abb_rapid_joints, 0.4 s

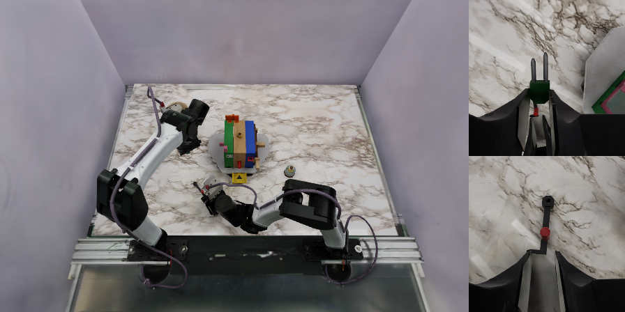R joints 75 117 48 46 27 10, 191 142 18, 65 67 -36, 72 -70 0, 27. L joints -25 92 82 -64 -26 -55, 320 210 159, 42 28 -86, 55 -83 0, 21. Camera -162 46 951, 50 -1 -87, -1 -100 1
T_ROB_R: MoveAbsJ [75.0,116.8,48.0,46.1,27.5,10.4], vmax, fine, tool0;
T_ROB_R: g_MoveTo 26.9;
T_ROB_L: MoveAbsJ [-25.3,91.6,82.1,-63.5,-25.5,-54.9], vmax, fine, tool0;
T_ROB_L: g_MoveTo 21.4;

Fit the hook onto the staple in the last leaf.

T_ROB_R: MoveAbsJ [74.2,117.0,49.8,45.3,26.1,9.7], vmax, fine, tool0;
T_ROB_R: g_MoveTo 26.8;
T_ROB_L: g_MoveTo 0.0;
